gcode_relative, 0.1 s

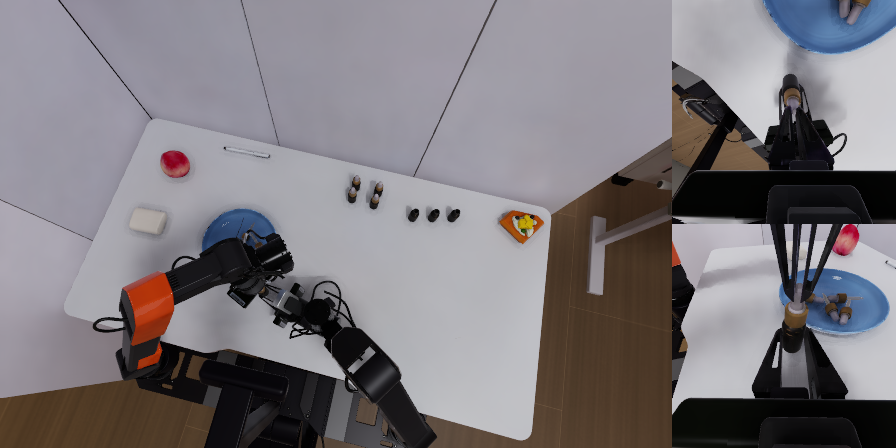R 223 83 61, 24 95 -21, 97 -24 0, 22. L 225 87 115, -1 -1 -100, 91 -41 0, 5. Camera 131 -117 1021, 30 7 -95, 23 -97 0

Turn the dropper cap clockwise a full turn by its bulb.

T1 G91 G1 X0.0 Y0.0 Z0.0 A0.0 B0.0 C0.0 S0.0
T2 G91 G1 X-0.5 Y0.0 Z0.4 A0.0 B-0.2 C-12.2 S0.0
